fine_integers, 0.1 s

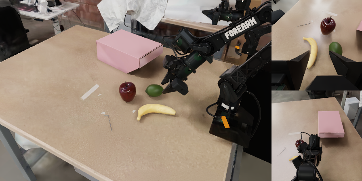R 237 14 114, 54 28 -79, 45 -89 -1, 54. Camera 27 636 617, 37 -68 -63, -87 -49 2
23745,1416,11376,-27597,-6555,-9313,5353

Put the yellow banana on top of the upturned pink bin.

23480,2021,11263,-27511,-6628,-9285,5430
